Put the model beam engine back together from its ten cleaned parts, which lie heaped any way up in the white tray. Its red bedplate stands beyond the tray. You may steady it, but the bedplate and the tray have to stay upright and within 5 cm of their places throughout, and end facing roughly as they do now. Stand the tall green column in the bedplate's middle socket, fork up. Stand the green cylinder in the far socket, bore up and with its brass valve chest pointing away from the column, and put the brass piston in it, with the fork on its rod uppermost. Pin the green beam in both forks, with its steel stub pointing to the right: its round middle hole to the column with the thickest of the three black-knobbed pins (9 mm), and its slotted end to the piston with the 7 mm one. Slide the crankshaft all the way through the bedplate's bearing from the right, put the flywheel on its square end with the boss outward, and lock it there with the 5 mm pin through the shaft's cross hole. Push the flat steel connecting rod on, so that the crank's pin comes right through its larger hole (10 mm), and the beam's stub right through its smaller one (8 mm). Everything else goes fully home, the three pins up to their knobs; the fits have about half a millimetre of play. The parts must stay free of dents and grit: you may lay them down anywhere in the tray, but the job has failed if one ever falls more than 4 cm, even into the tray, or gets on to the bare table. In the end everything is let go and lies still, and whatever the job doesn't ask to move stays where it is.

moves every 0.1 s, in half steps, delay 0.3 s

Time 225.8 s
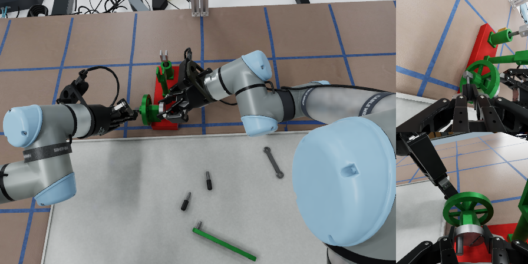C566 R464684348417555494503515599046 L448680343544576548572438532012

L500504507
L500504507
L500504507
L500504507
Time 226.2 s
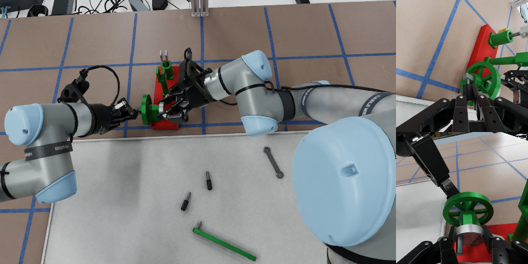C566 R464684348417555494503515599046 L448680344544576548572438532012

L500504507
L500504507
L500504507
L500504507
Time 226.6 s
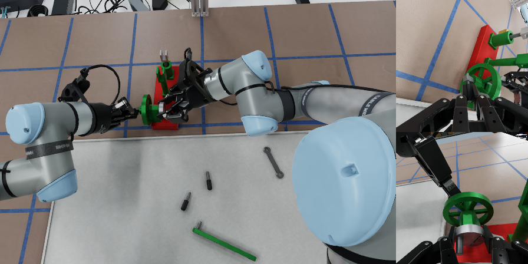C566 R464684348417555494503515599046 L448681345544576548572438532012

L501502504
L501502504
hold
hold
